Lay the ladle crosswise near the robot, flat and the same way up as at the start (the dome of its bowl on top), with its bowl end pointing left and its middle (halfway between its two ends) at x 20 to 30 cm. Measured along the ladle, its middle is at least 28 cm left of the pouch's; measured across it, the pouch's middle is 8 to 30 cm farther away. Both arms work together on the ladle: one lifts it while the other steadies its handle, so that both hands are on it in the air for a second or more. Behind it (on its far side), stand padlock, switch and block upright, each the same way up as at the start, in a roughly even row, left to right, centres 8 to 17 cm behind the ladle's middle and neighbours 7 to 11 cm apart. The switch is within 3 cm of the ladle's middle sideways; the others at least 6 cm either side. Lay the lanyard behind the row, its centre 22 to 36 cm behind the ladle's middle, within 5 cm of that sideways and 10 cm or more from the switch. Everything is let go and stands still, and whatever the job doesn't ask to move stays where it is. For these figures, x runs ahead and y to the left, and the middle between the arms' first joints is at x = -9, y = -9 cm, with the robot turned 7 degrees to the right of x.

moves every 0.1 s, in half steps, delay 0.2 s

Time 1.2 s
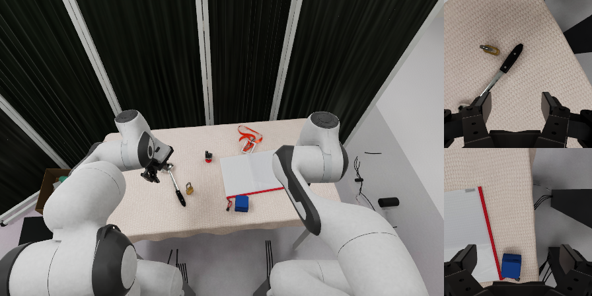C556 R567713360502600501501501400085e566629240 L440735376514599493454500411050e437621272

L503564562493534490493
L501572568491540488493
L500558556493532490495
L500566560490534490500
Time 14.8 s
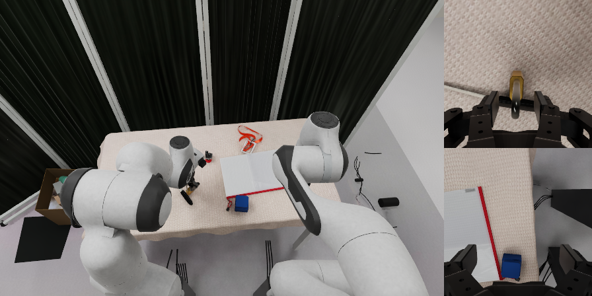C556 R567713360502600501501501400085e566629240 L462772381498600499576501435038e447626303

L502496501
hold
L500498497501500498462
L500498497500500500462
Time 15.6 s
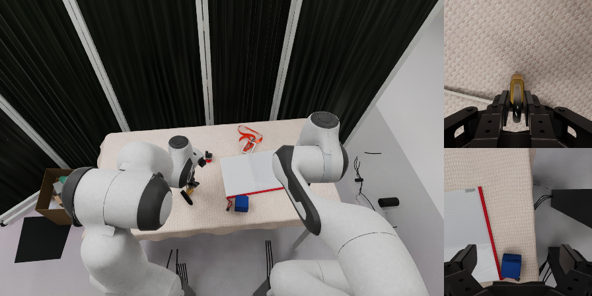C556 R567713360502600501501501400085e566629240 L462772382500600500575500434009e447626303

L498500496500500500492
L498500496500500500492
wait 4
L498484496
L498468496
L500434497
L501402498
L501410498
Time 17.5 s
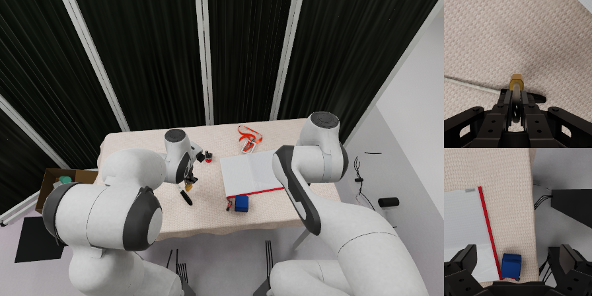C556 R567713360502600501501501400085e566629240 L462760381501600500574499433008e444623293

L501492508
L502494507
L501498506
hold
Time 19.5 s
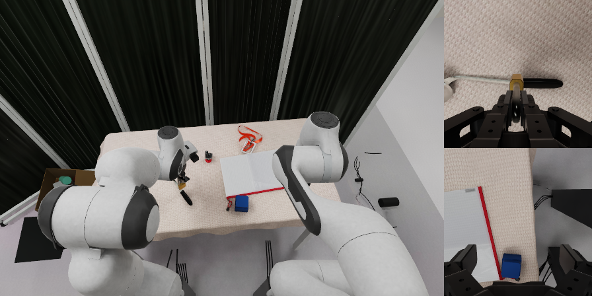C556 R567713360502600501501501400085e566629240 L453759383500600500562500421008e442622293

L421508495501556498492
L425518493501556498492
L431526495501552498492
L450526497501540498492
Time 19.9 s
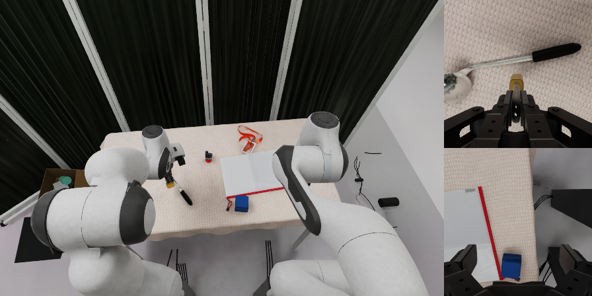C556 R567713360502600501501501400085e566629240 L439759383500600499537499407008e440623293

L466534499503532500492
L479538504506526499492
L485540506507524498492
L488538506507520498492
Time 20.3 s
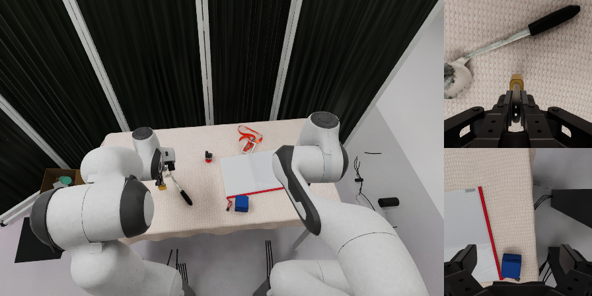C556 R567713360502600501501501400085e566629240 L432763382499600497520498402008e439623296

L491528506505514496492
L494524505505508496492
L496520505505504496492
L498520509506502495492
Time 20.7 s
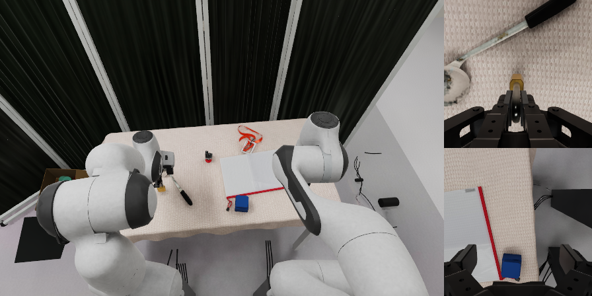C556 R567713360502600501501501400085e566629240 L430767382498600497513497401008e440624300

L498522509506502495492
L498524509508502496492
L498518509507502498492
L500512507507502498492
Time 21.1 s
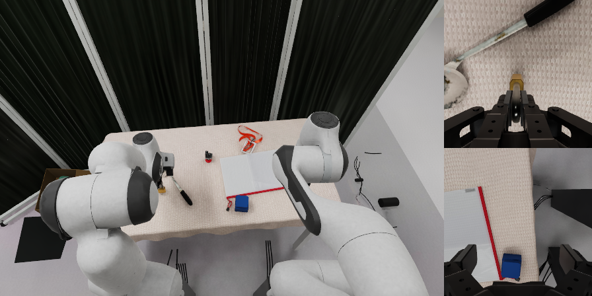C556 R567713360502600501501501400085e566629240 L430770382499600497512497401008e440625302

L501508506505502496492
L501504508506502495492
L501502508508502496492
L501502508508502496492
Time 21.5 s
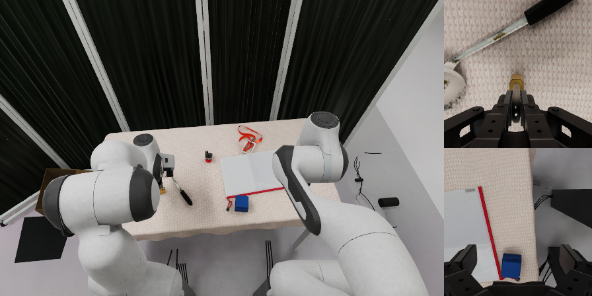C556 R567713360502600501501501400085e566629240 L430771382499600497512497401008e440626303

L501502506505502496492
hold
L501504496
L501502496
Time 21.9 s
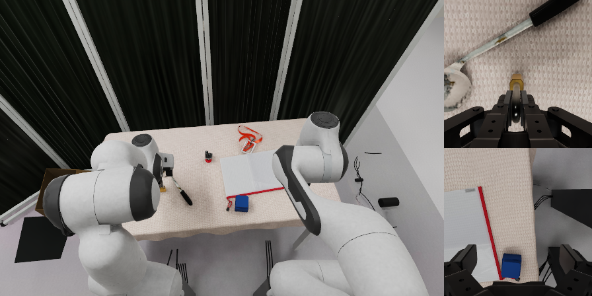C556 R567713360502600501501501400085e566629240 L430771383500600500511500401008e440626304

L502500497
L502500497
L502500497
L502500497
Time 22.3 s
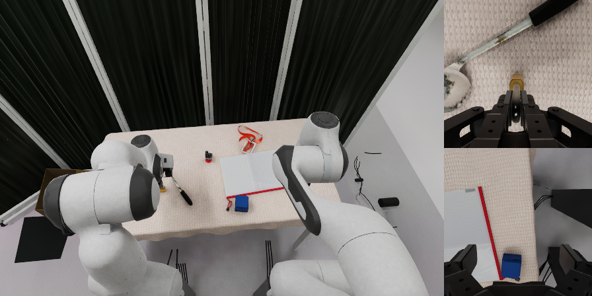C556 R567713360502600501501501400085e566629240 L430771383501600500511500401008e440626304

L502500497
L502500497
L502500497500500500530
L502500497500500500530
L502500497500500500529
L500498500500498500520
L499496502500498500512
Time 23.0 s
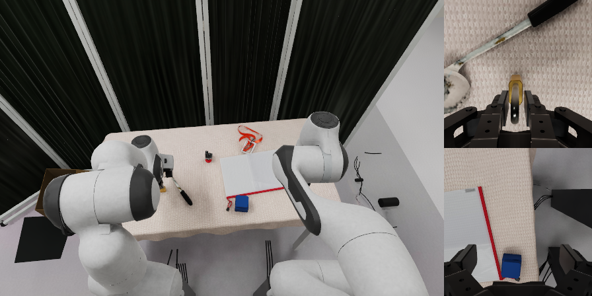C556 R567713360502600501501501400085e566629240 L430772383501600500511500401022e440626304

L498496503
L498496503
L498496503
L497498500
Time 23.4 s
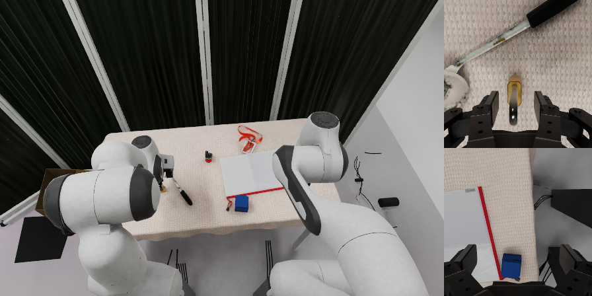C556 R567713360502600501501501400085e566629240 L430772383501600500511500401038e440626304

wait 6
L503474500
L503450500
L513434500502492501500
L520424497503482502500
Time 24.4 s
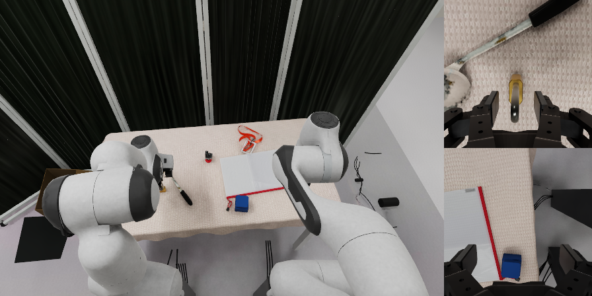C556 R567713360502600501501501400085e566629240 L430770383501600501513501401038e440625301

L525438497506470505500
L529458492509462504500
L534478485511456506500
L535492484510454507500
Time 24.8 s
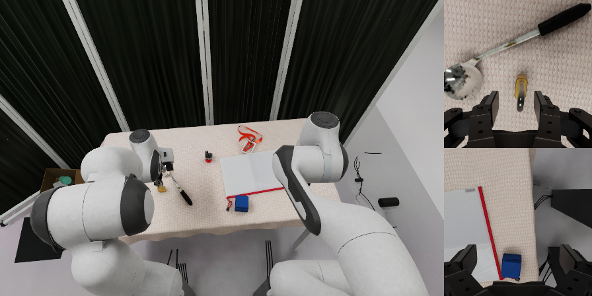C556 R567713360502600501501501400085e566629240 L432760385500600505526505404038e439623294

L536500489513454510495
L535502494514454511495
L534504495516454509493
L531506496516452509500
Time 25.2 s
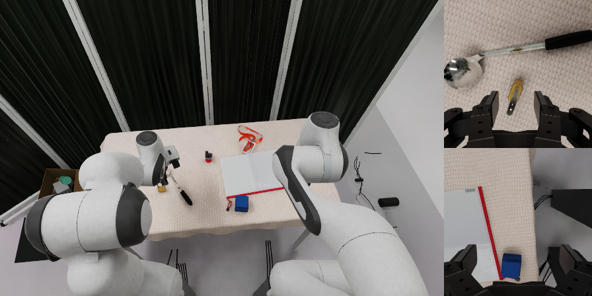C556 R567713360502600501501501400085e566629240 L437759383495600508549510413033e439622291

L528506496514452511500
L525508497514452511500
L524508498513452512500
L524510498513452512500
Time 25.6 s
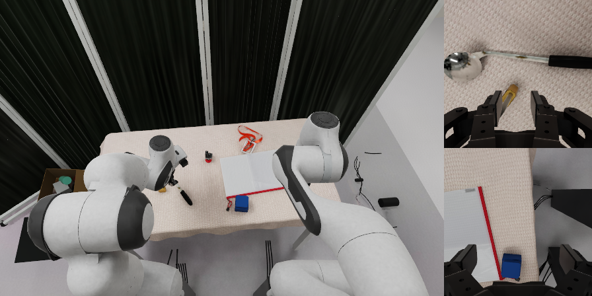C556 R567713360502600501501501400085e566629240 L442760383487598512569518430031e441622290

L523514500510452513500
L521518499506452515500
L520520500505452516495
L518520506504452518495
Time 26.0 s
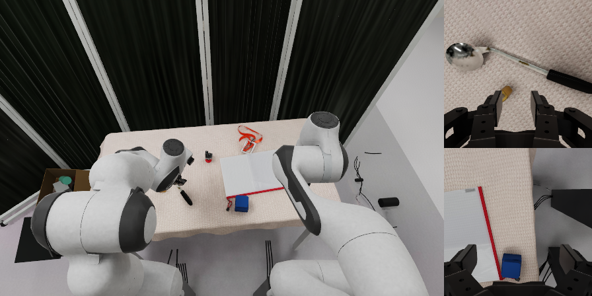C556 R567713360502600501501501400085e566629240 L446761382480597514583525451031e442622291

L520520510504452518495
L523520513503452520500
L526522515501452521500
L529522515500452520500
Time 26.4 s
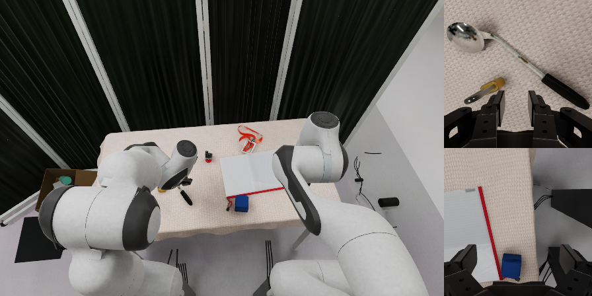C556 R567713360502600501501501400085e566629240 L448762381470595510592531475025e444623294

L529524515500454520500
L529524515500452520500
L529526512497452520500
L532526511495450519500
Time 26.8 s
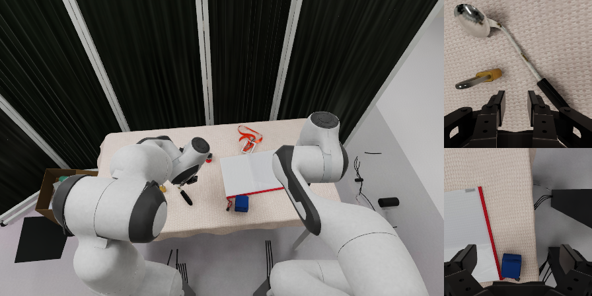C556 R567713360502600501501501400085e566629240 L451764381461592502592539498025e447624299

L534528511494450518500
L536528509492450517500
L536530509491450516500
L534532508491450516500
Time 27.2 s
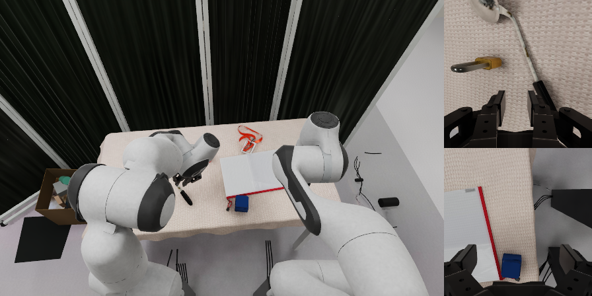C556 R567713360502600501501501400085e566629240 L454766381455589491586546521025e450627307

L533532510489450517500
L533534510489450517500
L527528511490464513500
L522530511493474510500
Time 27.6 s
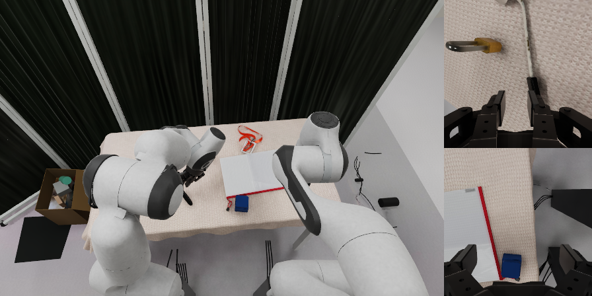C556 R567713360502600501501501400085e566629240 L458768380454585476575552540025e453632314

L517528508492480507500
L514528505492482507500
L514526505492484507500
L512528507494484508500
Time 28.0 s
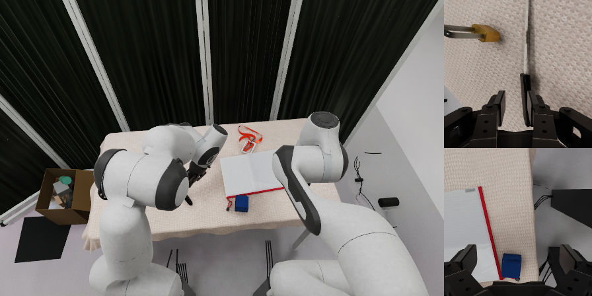C556 R567713360502600501501501400085e566629240 L460771381455583469568555548025e455635320

L512524507495486506500
L511520506494492505500
L508514506495496504500
L508510506495498504500
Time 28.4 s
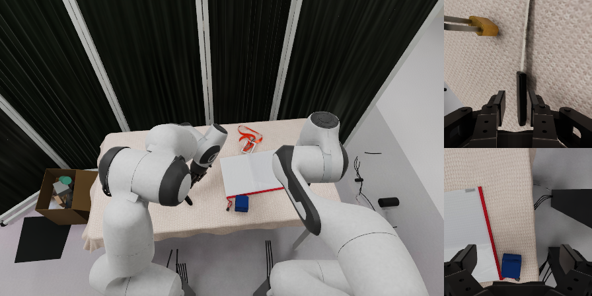C556 R567713360502600501501501400085e566629240 L460774381455582465564557551025e455638323

L506506505
L506506505
L506506505
L505506504
